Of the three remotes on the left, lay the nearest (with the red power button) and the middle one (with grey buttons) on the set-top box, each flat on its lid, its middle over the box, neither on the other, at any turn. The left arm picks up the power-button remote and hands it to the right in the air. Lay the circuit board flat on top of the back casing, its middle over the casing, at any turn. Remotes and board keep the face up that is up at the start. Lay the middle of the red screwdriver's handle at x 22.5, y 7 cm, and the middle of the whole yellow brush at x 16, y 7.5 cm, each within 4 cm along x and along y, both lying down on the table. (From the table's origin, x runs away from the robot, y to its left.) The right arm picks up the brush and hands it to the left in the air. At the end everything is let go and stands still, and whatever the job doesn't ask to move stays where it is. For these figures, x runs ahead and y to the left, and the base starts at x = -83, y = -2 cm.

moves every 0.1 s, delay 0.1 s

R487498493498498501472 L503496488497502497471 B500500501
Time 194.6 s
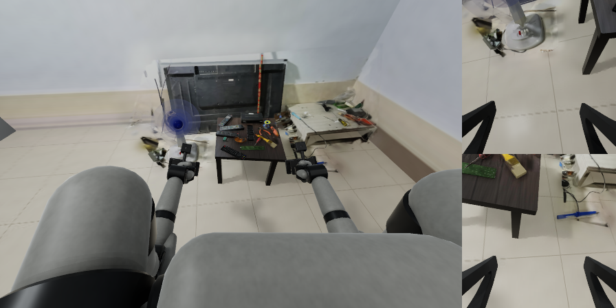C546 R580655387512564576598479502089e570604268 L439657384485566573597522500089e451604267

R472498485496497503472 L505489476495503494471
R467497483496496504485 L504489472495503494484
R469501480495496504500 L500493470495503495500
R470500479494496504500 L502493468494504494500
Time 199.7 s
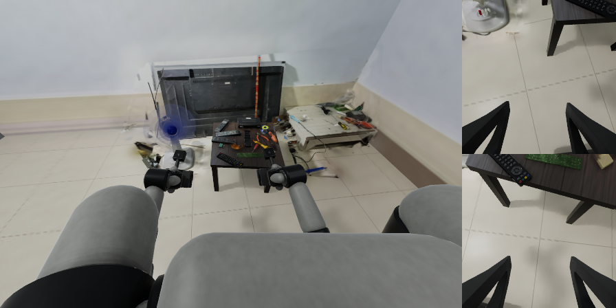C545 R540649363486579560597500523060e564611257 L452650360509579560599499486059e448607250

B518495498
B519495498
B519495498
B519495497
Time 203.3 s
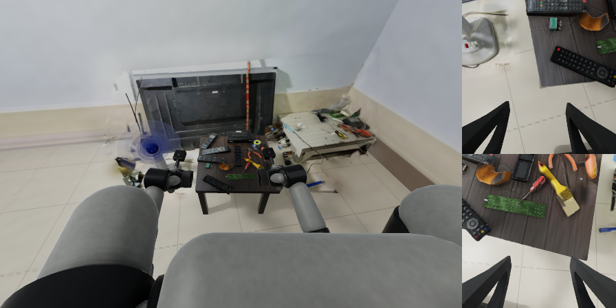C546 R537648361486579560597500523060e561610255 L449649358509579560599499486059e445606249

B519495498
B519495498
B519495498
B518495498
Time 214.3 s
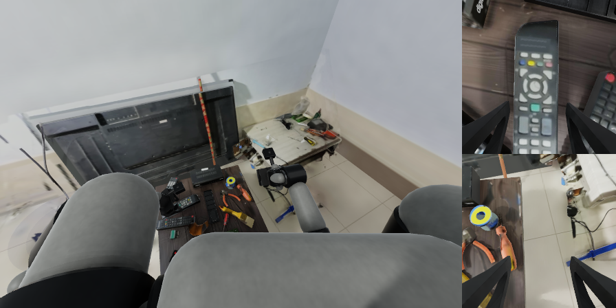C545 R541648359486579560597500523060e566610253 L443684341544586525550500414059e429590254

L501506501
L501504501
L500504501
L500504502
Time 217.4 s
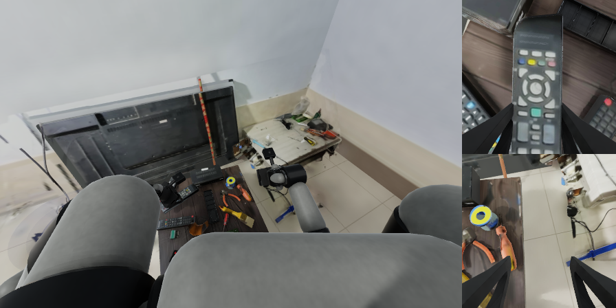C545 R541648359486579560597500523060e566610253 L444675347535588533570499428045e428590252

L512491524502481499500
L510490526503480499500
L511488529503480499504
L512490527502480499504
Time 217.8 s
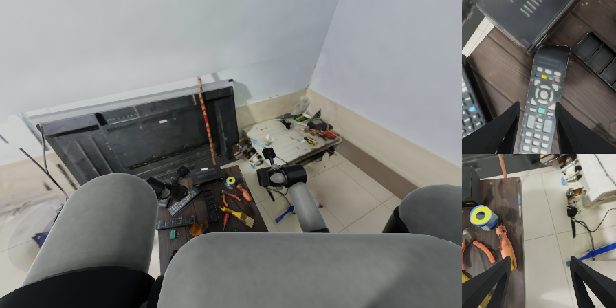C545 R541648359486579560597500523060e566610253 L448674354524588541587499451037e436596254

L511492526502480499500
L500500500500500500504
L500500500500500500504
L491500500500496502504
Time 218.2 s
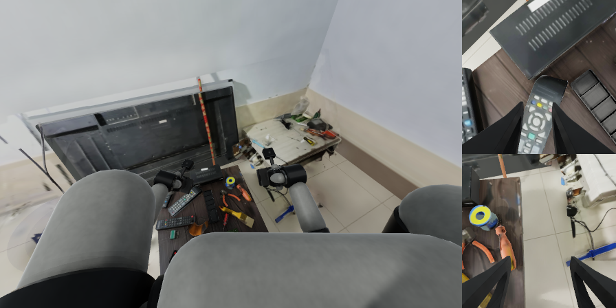C545 R542648359486579560597500523060e566610253 L452671360518587545593500463028e444600258

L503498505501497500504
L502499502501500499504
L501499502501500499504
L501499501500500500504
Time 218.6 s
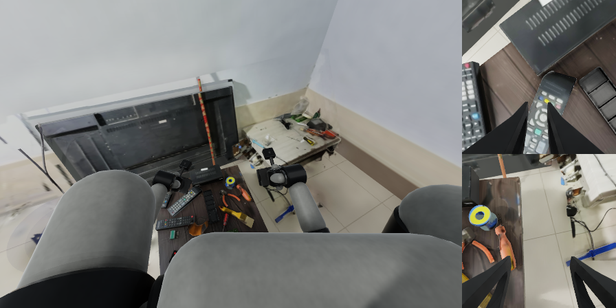C545 R541648359486579560597500523060e566610253 L450671360515587546594501467019e444600258

L501499502500500500504
L501500501501500500504
L501499501501500500504
L500499501500500500504
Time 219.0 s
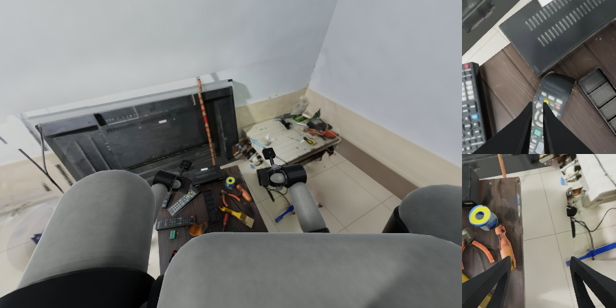C545 R542648359486579560597500523060e566610253 L451671360516587546594501467010e444600258

L500500500500500500504
L500500500500500500504
L500500500500500500504
L500500500500500500504
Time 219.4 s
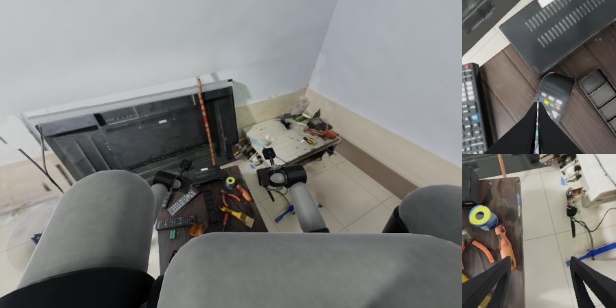C545 R541648359486579560597500523060e566610253 L451671360516587546594501467001e444600258

L500500500500500500504
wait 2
L497504489500508499540
L495507480501516499540
L490508480499511501540
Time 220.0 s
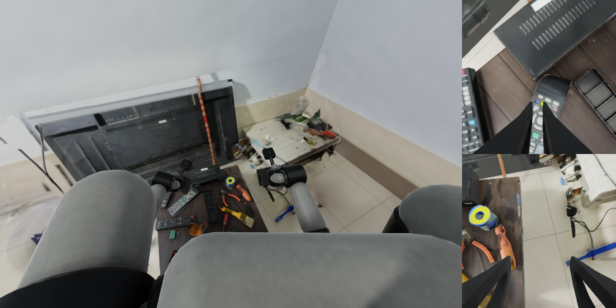C545 R542648359486579560597500523060e566610253 L451671359521586546592500460020e442599257

L492509480498510501531
L498506484500512499519
L493507483500511501508
L494507485499508501500
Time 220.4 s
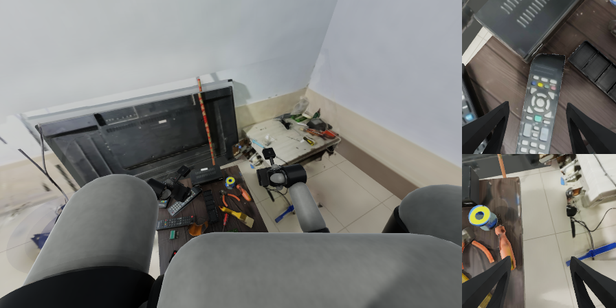C545 R542648359486579560597500523060e566610253 L449674353528586543584499446061e436596253

L497508490499505500500
L498509494500503500500
L498510494500503501500
L499510494
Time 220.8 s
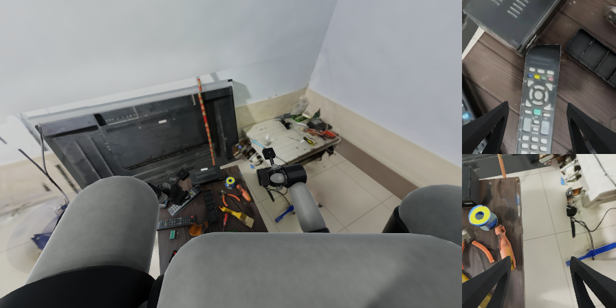C545 R541648359486579560597500523060e566610253 L448676351531586542581500441061e434595252

L499509494499502500500
L498509495
L499506496
L501502498
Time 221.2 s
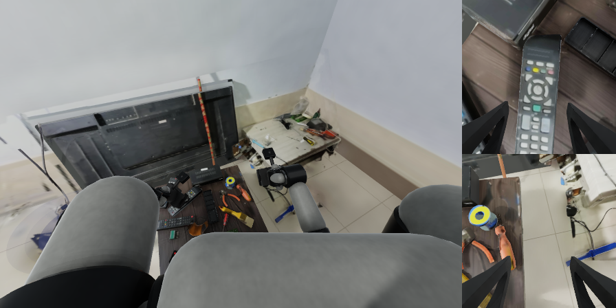C545 R541648359486579560597500523060e566610253 L447679349531586541580500439061e434595252

hold
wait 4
L499507499500504500500
L498512498500506501500
L496513497499504501500
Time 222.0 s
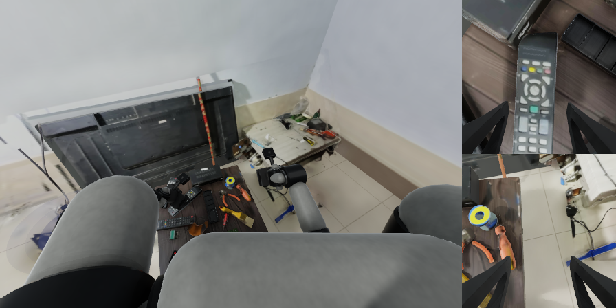C545 R541648359486579560597500523060e566610253 L448681348533586539577500436061e434595252

L498503503
L498500506
L499503505
L499506502
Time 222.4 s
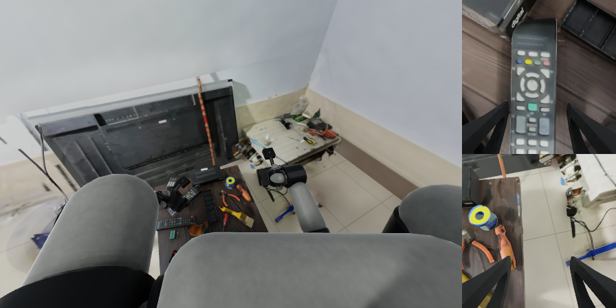C545 R541648359486579560597500523060e566610253 L447685348533586538576500434061e435595253

L500504502
L499502504
L499502504
L499501504
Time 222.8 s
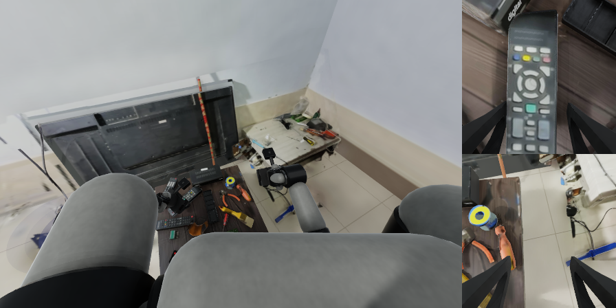C545 R541648359486579560597500523060e566610253 L447687347533587538576499434061e436596254

L499500503
L499498503
L499497504
L499497504
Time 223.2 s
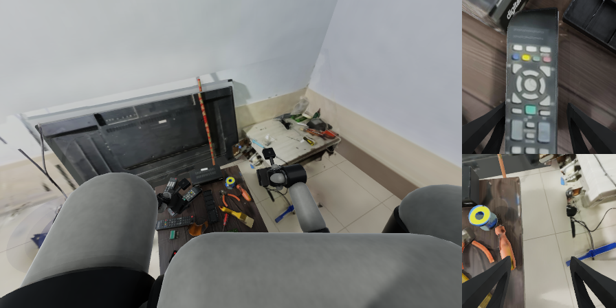C545 R541648359486579560597500523060e566610253 L447688347533587538576499435061e437596254

L499497503
L499498502
hold
hold
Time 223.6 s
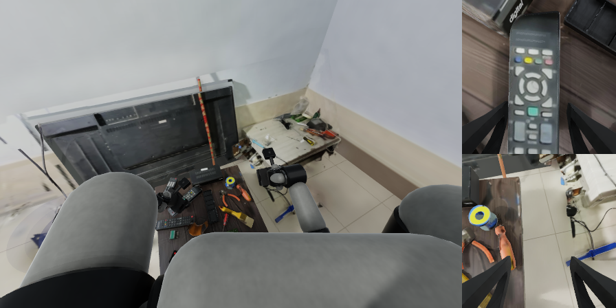C545 R541648359486579560597500523060e566610253 L447687348533586538576500434061e436596255

L499499500500501500492
L499499500500501500492
L499500501500500501485
L500501500499500501485
L500501499499500500485
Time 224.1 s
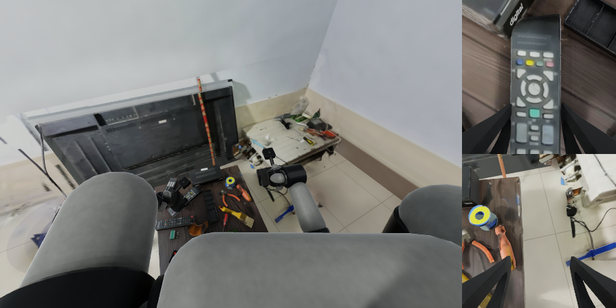C545 R541648359486579560597500523060e566610253 L448687348534586538575500434047e436596255

L498501498500500500485
L499501499500500500492
L499500500500499500492
L499500499500499500492
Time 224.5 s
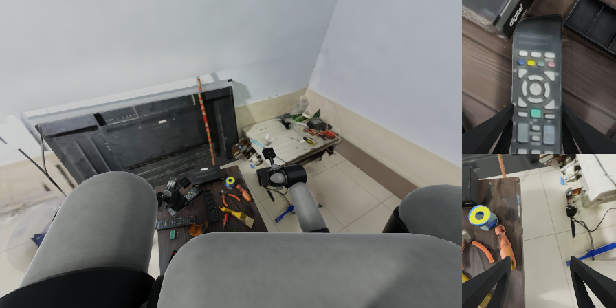C545 R541648359486579560597500523060e566610253 L448687349533586538575500434045e436596255

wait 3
L500491499
L500481499
L500470504500497500490
L499462511501493500490
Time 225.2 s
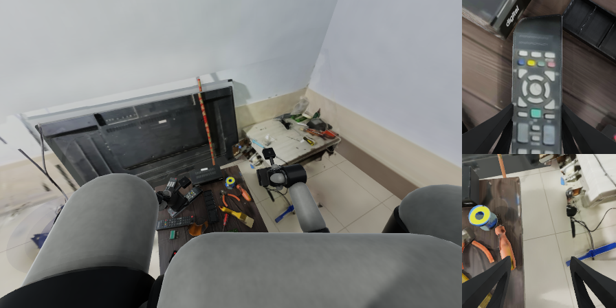C545 R542648359486579560597500523060e566610253 L448684347533587536576498435045e435595253

L503470519502487501490
L506482523502482501490
L513489524501480498490
L515489526501480498490
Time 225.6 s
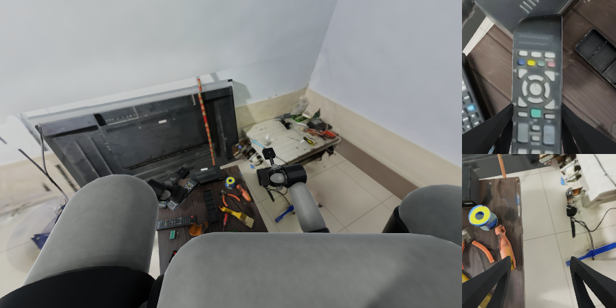C545 R542648359486579560597500523060e566610253 L448675352523588541587500451045e437597254

L510485532503480499490
L510484533504480499490
L510490528502480499490
L512492527501480499490
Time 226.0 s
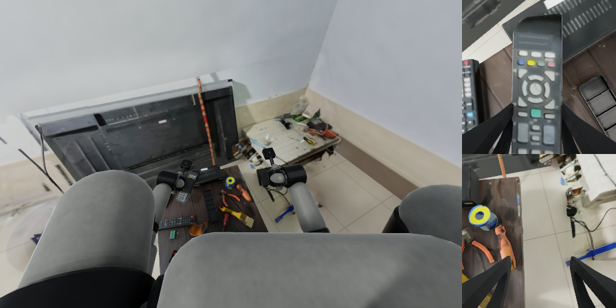C545 R542648359486579560597500523060e566610253 L452672362510587547598501478045e450602260

L511491529502480499490
L511490530503480499490
L510494527502481499490
L511496525502483499490
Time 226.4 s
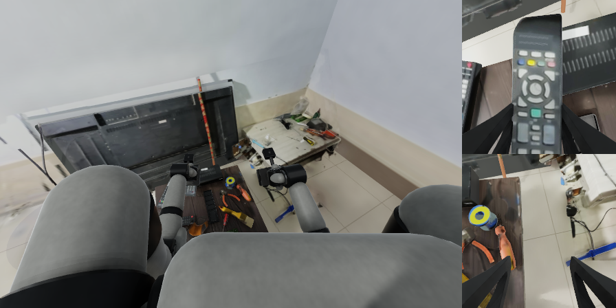C545 R542648359486579560597500523060e566610253 L456672370497588548600500507045e465604269

L508495521503488500490
L506497517503492500490
L501501513502494500490e520492515
L499502509501495501490e519492514
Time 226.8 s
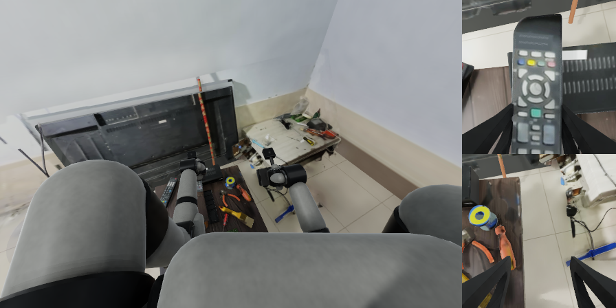C545 R542648359486579560597500523060e566610253 L458673375489587548597500523045e475602277

L505500511502496499490
L506497511502498499490
L500497509
L496499506
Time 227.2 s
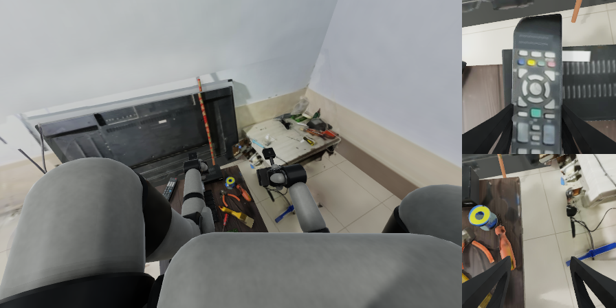C545 R542648359486579560597500523060e566610253 L460676377488588547596499527045e480600280

L497501505e508495506
L497499505e509496505
L502498505
L503497504
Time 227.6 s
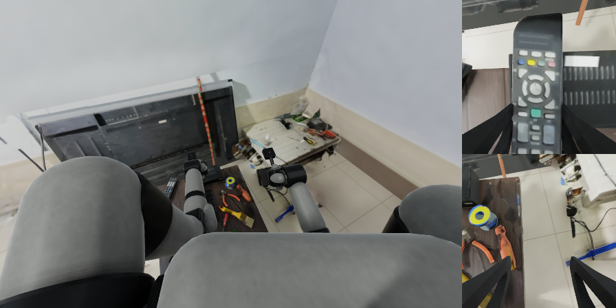C545 R542648359486579560597500523060e566610253 L458677377486587547596500527045e481599282

L501497504
L501498503
L500498503
L500498503
L500498502
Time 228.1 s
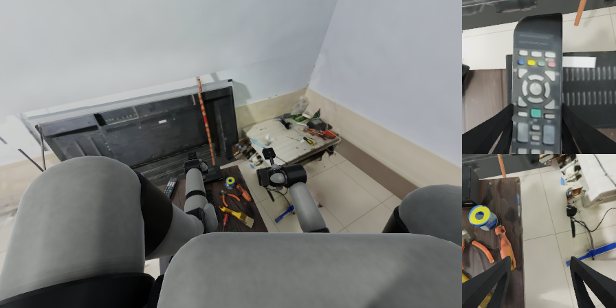C545 R542648359486579560597500523060e566610253 L459677378487587547596500527045e482598282

L500498502
L500498502
L499498501
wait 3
L500500500500500501517
L500500500500500500517
L500500500500500500513
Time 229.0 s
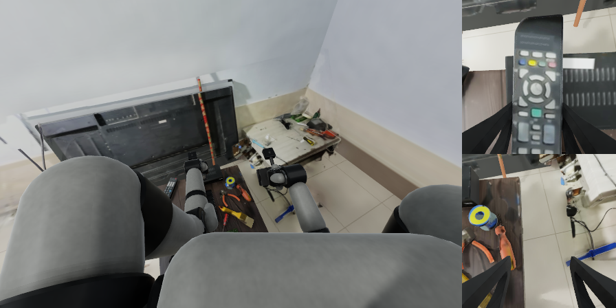C545 R542648359486579560597500523060e566610253 L459677378487587548596500527053e482598282

hold
hold
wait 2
L500487500
L500475499
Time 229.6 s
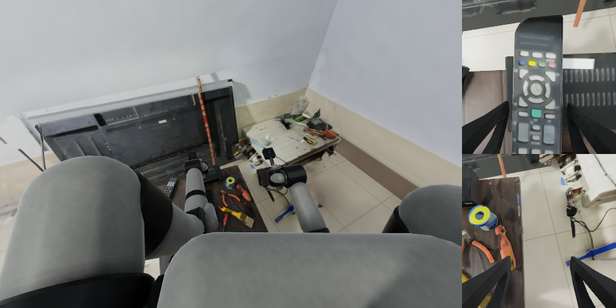C545 R542648359486579560597500523060e566610253 L458676378487587547596500527061e481599281

L496476491501509500500
L495486480501517500500
L484503465498518502500
L480510462497518502500
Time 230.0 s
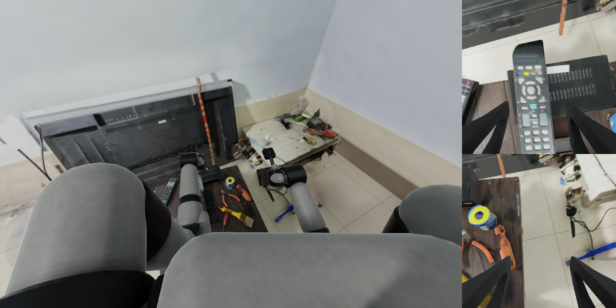C545 R542648359486579560597500523060e566610253 L458664377495585553599499512061e476603274

L487508467498520501500
L488504472499520501500
L487504472499519501500
L488506471500520501500
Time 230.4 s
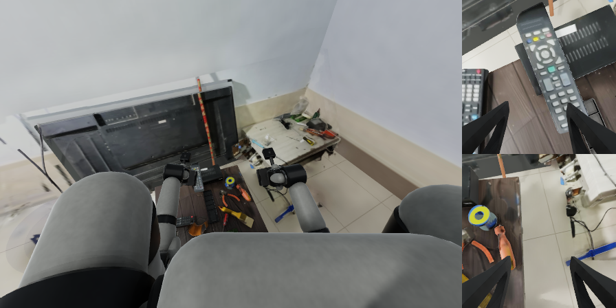C545 R542648359486579560597500523060e566610253 L452665366508585552599500486061e459606260

L490508470500520501500
L490509469499520500500
L490508470498520500500
L488507471499519501500
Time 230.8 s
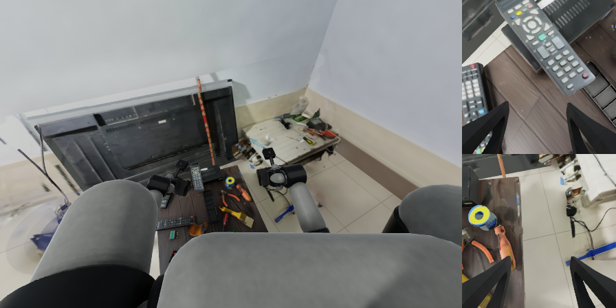C545 R542648359486579560597500523060e566610253 L449667356523585548591500458061e445603250

L486505472500519501500
L489507471499520500500
L489508470499520500500
L488508471499519500500
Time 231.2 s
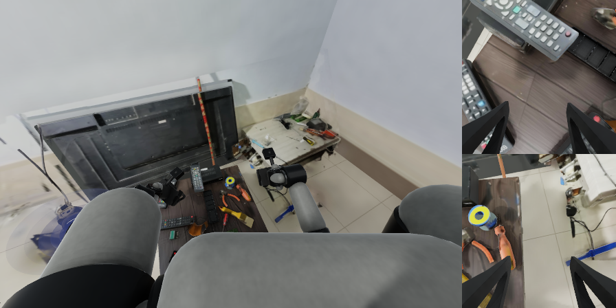C545 R541648359486579560597500523060e566610253 L445667347535584542575501434061e434597243

L486511469498518500500
L487511469498519500500
L487510470498519500500
L486509471499519500500
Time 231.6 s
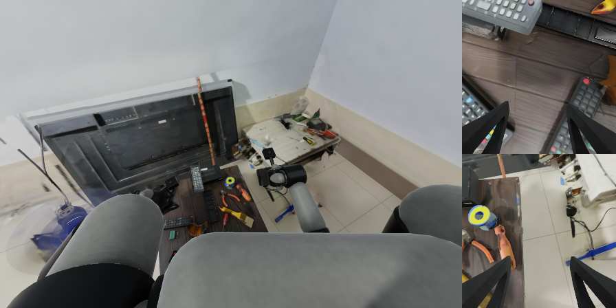C545 R541648359486579560597500523060e566610253 L441670337546583531554501416061e428592239

L486510471499519500500
L486511471498518500500
L491508481498510500500
L493507485499509501500
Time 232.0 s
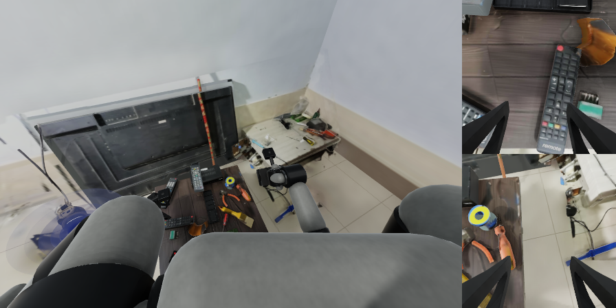C545 R541648359486579560597500523060e565610253 L436673327553583519533500406061e425588239

L495507485500512500500
L492509484499511500500
L493507488498508501500
L498506494499505500500
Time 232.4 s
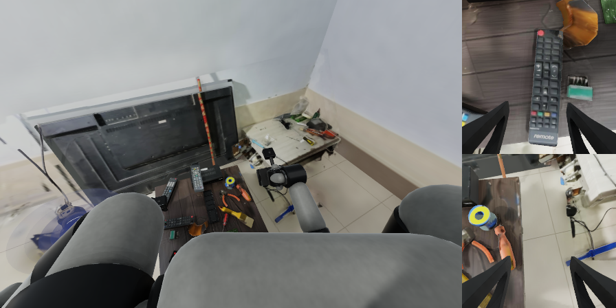C545 R541648359486579560597500523060e566610253 L434675322555583511520500402061e424587241

L499506498
L500508497499502500500
L502509496
L501509496
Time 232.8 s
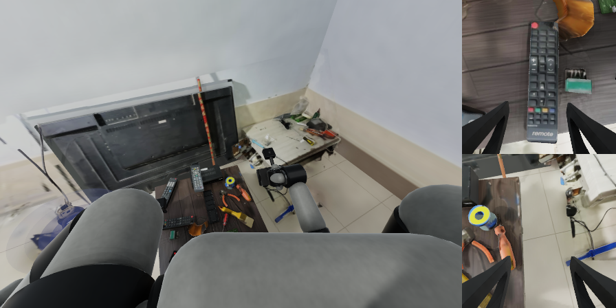C545 R541648359486579560597500523060e566610253 L433678321555583509516500401061e425588243

L500508497500502500500
L502505498
L502502499
hold
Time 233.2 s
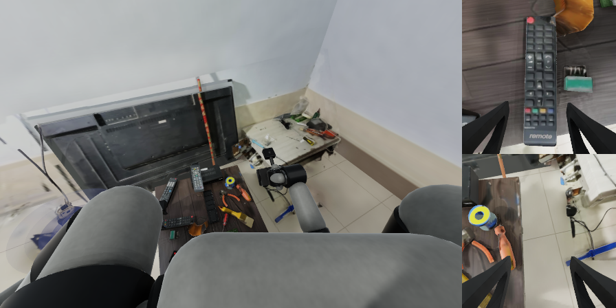C545 R541648359486579560597500523060e565610253 L433680320556583508514500401061e426589245

L501501498
L501501498
L501501498
L501501498
L501501498
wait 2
L500506498499499500493
L500510498499499500493
L500511498
L500506502
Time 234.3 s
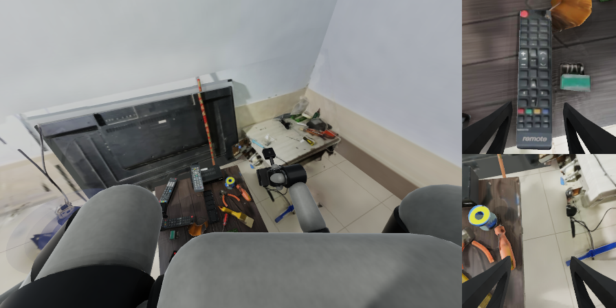C545 R541648359486579560597500523060e565610253 L433683318555583506514498401054e427590246

L500504505
L500504505
L501505504
L500505503
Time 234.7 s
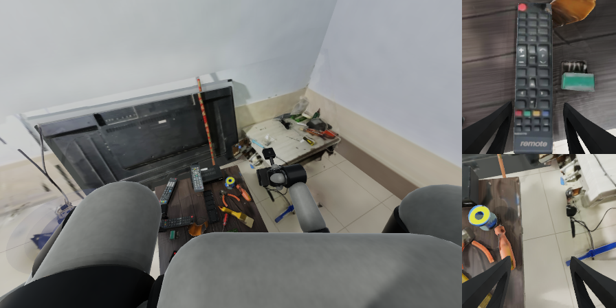C545 R541648359486579560597500523060e565610253 L433686318555583506514498401054e428591248

L500504503
L500502504
L501500504
L501499503
